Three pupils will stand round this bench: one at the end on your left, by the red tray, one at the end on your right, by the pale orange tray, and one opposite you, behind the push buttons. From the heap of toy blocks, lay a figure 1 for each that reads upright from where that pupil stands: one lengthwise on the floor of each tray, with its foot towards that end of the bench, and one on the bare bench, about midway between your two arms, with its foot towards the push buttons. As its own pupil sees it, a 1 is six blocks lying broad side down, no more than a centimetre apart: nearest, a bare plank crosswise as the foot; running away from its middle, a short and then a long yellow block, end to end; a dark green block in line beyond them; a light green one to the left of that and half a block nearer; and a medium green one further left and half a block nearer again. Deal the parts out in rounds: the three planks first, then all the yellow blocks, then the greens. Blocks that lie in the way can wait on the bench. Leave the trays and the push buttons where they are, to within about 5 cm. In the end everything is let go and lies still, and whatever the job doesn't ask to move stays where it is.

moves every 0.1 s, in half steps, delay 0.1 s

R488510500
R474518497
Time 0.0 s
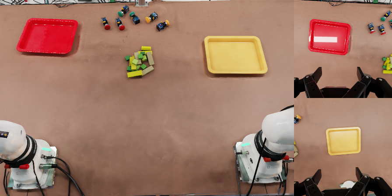C565 R612635428504600491600496496087e626588320 L374657443503600508600497506088e367590318

R452534497
R432546496
R420552494502506502484
R416556492502508502484
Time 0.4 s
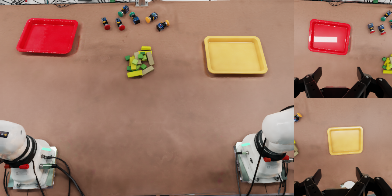C565 R606640428504599491600496497087e625588320 L374657443503600508600497506088e367590318

R416554490502510502468
R416554490502510504483
R416552490502512506482
R416552490502512506500
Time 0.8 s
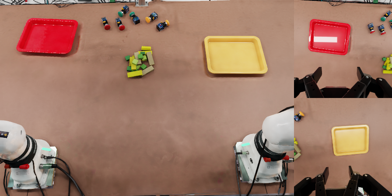C565 R593650427504599491600496493053e623588320 L374657443503600508600497506088e367590318

R416552490502512506500
R416554490502512506500
R414554492502512506500
R414556494502514506500
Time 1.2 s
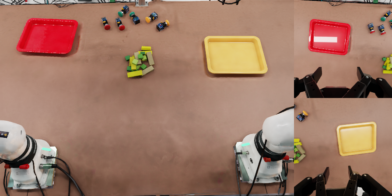C565 R581658426502600491599497489052e621588320 L374657443503600508600497506088e367590318

R414556494502514506500
R412554494502512506500
R412554494500512506500
R412554494500512506500
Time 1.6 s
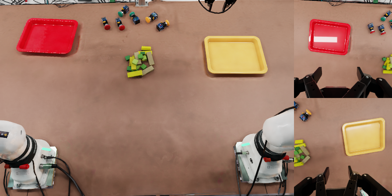C565 R570666424501600492599498485052e619589322 L374657443503600508600497506088e367590318

R412554494500514506500
R412554496500514506500
R412554494500512506500
R412554494500512506500
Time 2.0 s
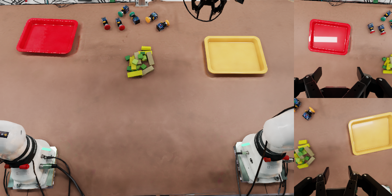C565 R558675423499600492598499481052e617590325 L374657443503600508600497506088e367590318

R412554494500512506500
R414554496500512506500
R414554496500514506500
R414554496500514506500
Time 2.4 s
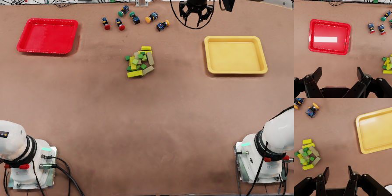C565 R548682422498600492597500477052e614592329 L374657443503600508600497506088e367590318

R414554496500512506500
R414552496500512504500
R412552498500512504500
R412550500502512504500
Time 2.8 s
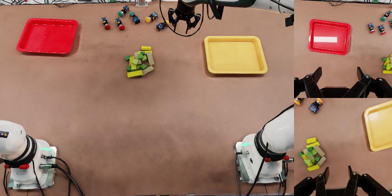C565 R536691420495599491596502472052e611595333 L374657443503600508600497506088e367590318

R412550504502512504500
R414550508502512502500
R414550508502512502500
R414552510502510502500
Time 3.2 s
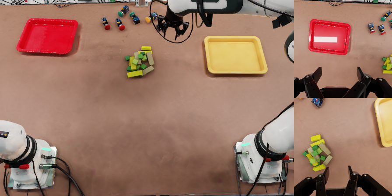C565 R525699419493599491595504468052e607599338 L374657443503600508600497506088e367590318

R412552510502510502500
R412552510502510500500
R412552510504512500500
R410552510504512502500
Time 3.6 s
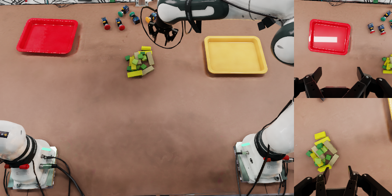C565 R512709417491599491593505464052e600605343 L374657443503600508600497506088e367590318

R410552510504510502500
R412552512502510502500
R412552512502510500500
R416550514504510500500
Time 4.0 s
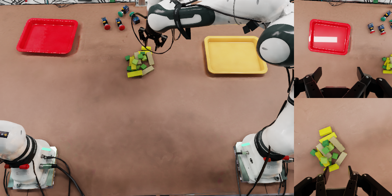C565 R502716416490599491592506461052e595611347 L374657443503600508600497506088e367590318

R434538517504508500500
R444532517504506500500
R452524519504506500500
R456520519506504500500
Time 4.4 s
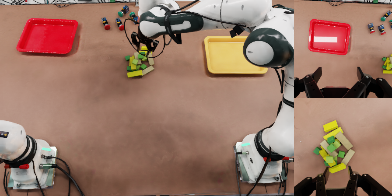C565 R493722416489599490591506459052e590617350 L374657443503600508600497506088e367590318

R460518517506504500500
R464514515506504500500
R470512515504504498500
R472510515504504498500
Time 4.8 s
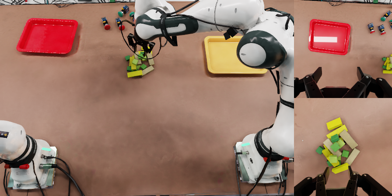C565 R489725416489599490591507459052e587621351 L374657443503600508600497506088e367590318

R474510515504504498500
R476510513504504498500
R478510512504504498500
R482508512504504496500
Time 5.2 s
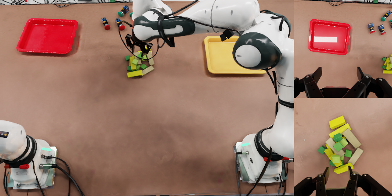C565 R486726416488599490591507458052e586623352 L374657443503600508600497506088e367590318

R486504512504504496500
R490500512504504496500
R494498512504504496500
R496496510
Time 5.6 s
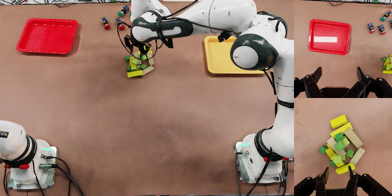C565 R485727416488599491590507458052e584624352 L374657443503600508600497506088e367590318

R496498508
R498500504
R498500502
hold
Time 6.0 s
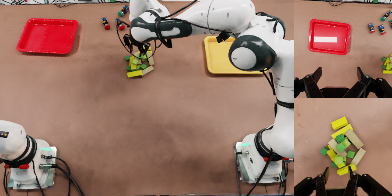C565 R484727417490599493590506457052e584625352 L374657443503600508600497506088e367590318

hold
hold
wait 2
R496510500502500502492 L510506498
R492522502502500504492 L522514496
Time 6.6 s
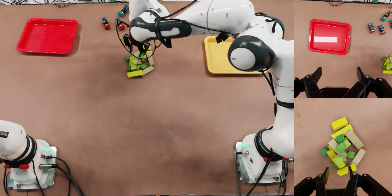C565 R484727418490599493590506457052e583626352 L374657443503600508600497506088e367590318

R488548500502500504493 L542526491
R484570500 L558536489
R482578498502500506500 L570542486504496502487
R484574498 L572542484506496502487
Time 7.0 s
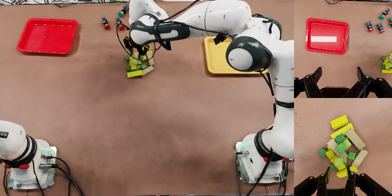C565 R483736417489599492590506457044e582629353 L383662442504600508600496505081e368590318

R486556500 L570542482508494504470
R490538502 L565538477508494506482
R494522502502500502500 L561536473508494506472
R498514502500500500500 L559532471510494506487
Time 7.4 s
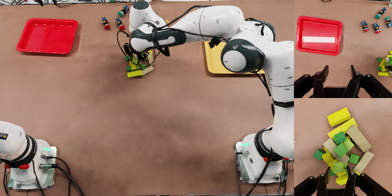C565 R483743416489599491590506456044e581632354 L395670441503599510600496507051e370590318

R496508502 L559532471510494506489
R496504502 L557530469512494506500
R496502502 L557530469512494508500
L557530469512494508500
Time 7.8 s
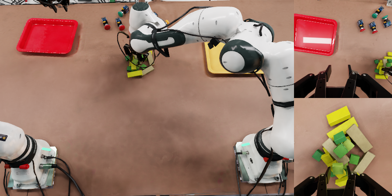C565 R483744416489599491590506456044e580633354 L406677439501599514600498509046e372589317

L559530471512494506500
L559530473512494506500
L557530475510494506500
L557532475510494506500
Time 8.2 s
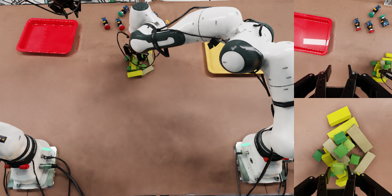C565 R482743416489599492590506456044e580633354 L416683436499598517599499511046e373589316

R500500500500500502460 L558534479510496506500
R500500500500500502460 L560536483512496506500
R500498500500500502460 L564540487512494504500
R500498500500500502473 L566542489510494504500
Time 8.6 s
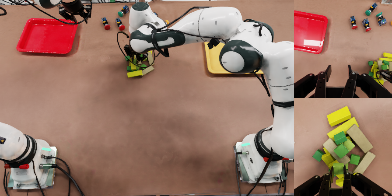C565 R482743416489599492590506456027e580633354 L426688432497598521599501513046e376590317

R504486498500500500473 L566544491510494504500
R510472494498500498473 L566544493510496504500
R530456501 L566542493510496504500
R550440505 L566542493510496504500
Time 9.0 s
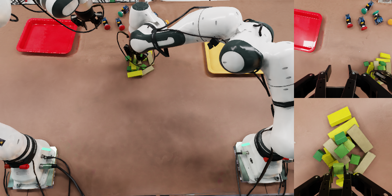C565 R483742417489599492590507456027e581632355 L437695430495597525599501514046e379591319

R576438512496494498490 L568542494512494504500
R594444512496488498490 L570540494512494504500
R604458508494482498490 L572540494512494504500
R606470502494480500490 L572540496510496504500
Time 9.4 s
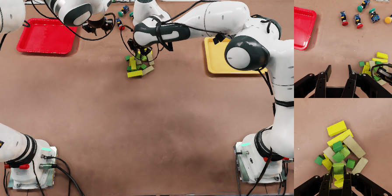C565 R493736424491599493591506459027e586628355 L447702427493596528599503517046e383593322

R604480496492478500490 L574538500510496502500
R602484490490478500490 L576536504510496502500
R600484488490478500490 L576536508512494502500
R598482488490478500490 L578538508512494502500
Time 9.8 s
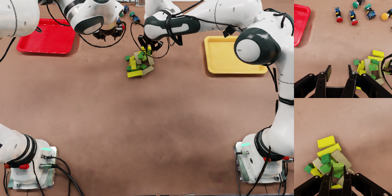C565 R506736428493599491594504467027e591624357 L455707424491595531598503518046e387596325

R598480488488478500490 L580538506512494502500
R596478488488478500490 L580540506512496502500
R596478488488478502490 L580538506512496502500
R594480490488478502490 L580538508512494504500
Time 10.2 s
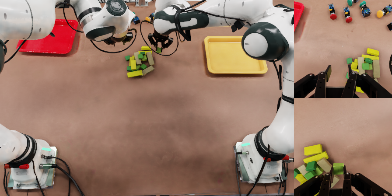C565 R520736432496599488597501476027e597621358 L466714422490593535598503520046e393600329

R594480488488478502490 L578538508512494504500
R594480488488478504490 L576538510512494504500
R592480490490478504490 L574538510510494504500
R592480490490478504490 L574536510510494504500
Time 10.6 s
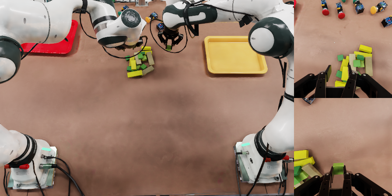C565 R534736435498599485599500485027e602619359 L478721420489592537598503521046e400605333

R590484488490478504490 L572536510510496504500
R590488488488478502490 L574536510510496504500
R586502488488478502490 L564530511508496504500
R580512490490480502490 L552522515508496504500
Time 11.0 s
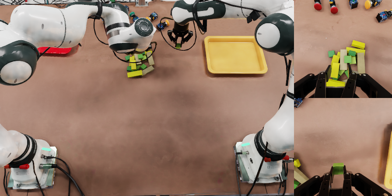C565 R548737438500598481600499495027e607618360 L489728417489592539597503522046e407612335

R558512487492484502490 L534510519508496504500
R542522485494486502490 L517500522508496504500
R528528485494488502490 L508494520508496504500
R520534484496490502490 L504490520506498504500
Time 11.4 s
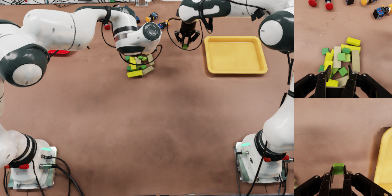C565 R555740438501598479600499500027e610619362 L492730418488591539597503523046e410615336

R518534488496490502490 L502490518506498504500
R514530492498492502490 L502490516506498502500
R512526496500492502490 L502492514506498502500
R508522498502494502490 L502494512506498502500
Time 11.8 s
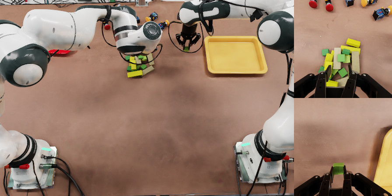C565 R556744437501597477600499501027e610620363 L492729419487591540597503523046e410615336

R506522498502494502490 L502498508
R506522498502494502490 L502500504
R506522496500494502490
R506518496500494502490
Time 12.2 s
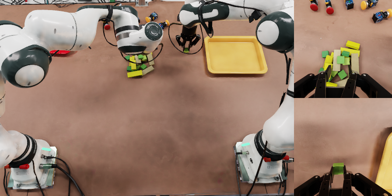C565 R556747438501597477600499501027e610621364 L492729420486590541597504524046e411615336

R504512498500494502490
R504506500502494502490
R504502500502494502490
R504502500502494502490
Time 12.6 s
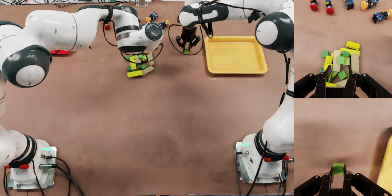C565 R557748437501597477600499502027e610622364 L492729420486590542597504524046e411616336

R504502500502494502490
R504502498
R504502496
R504502496
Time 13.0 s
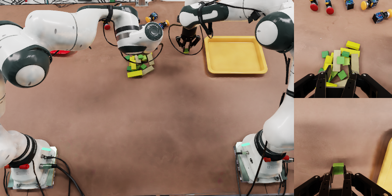C565 R557749438501597478600500504027e610622364 L492729420486590542597504524046e411616336

R502500496
R500496496
R500496496
R498494496
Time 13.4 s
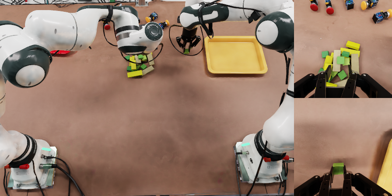C565 R557749438501597478600500504027e610622364 L492729420486590542597504524046e411616337

R498494498
R498498498496500500490 L500508506
R498502498494500500490 L502516514502500498500
R500508500492500500490 L497540524
R500514500492502500490 L495564534502502496500
R498518500492502500490 L495574536
R496520502494502500490 L497574534
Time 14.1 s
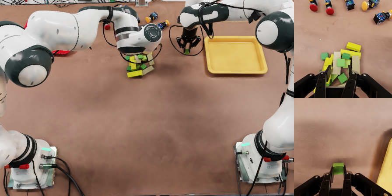C565 R558749437501597477600499504027e610622364 L491734423487589543597503524046e412618338

R494516502494500500490 L501558528
R492512504 L505542524
R492510506 L506528516498500498500
R492508508 L504522510
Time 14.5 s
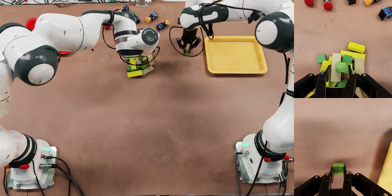C565 R558751437502597476600499504027e610623365 L489741426487590542597503524046e413622341

R492508508496500500517 L504516508
R492506506496500500517 L506512506
R494506504496500500517 L506510506
R496502502498500500510 L508508506
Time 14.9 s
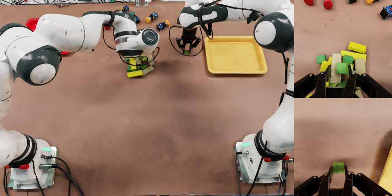C565 R557751437501597475600500504044e610624366 L489742426486590542597504524046e413623341

R500490496498500500500 L508508506
R502478490496500498500 L508508506
R498454488 L506508506
R494436490498498500500 L504508504
